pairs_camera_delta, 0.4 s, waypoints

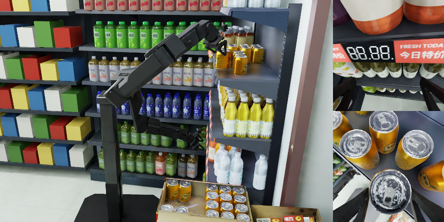R 279 -303 1492, 52 63 57, 53 29 -80, 62. L 267 250 2140, 86 46 24, -3 50 -86, 99. Base. Camera 324, 0 -94 -34

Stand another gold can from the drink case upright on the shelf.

R: position x=+16 y=-2 z=+12 rotation rx=+0.0 ry=-0.9 rz=-0.7 grip=-41 | L: position x=+1 y=+0 z=+0 rotation rx=-0.2 ry=+0.1 rz=+0.1 grip=+1 | base forward=+0 left=+0 turn_left=+0.0
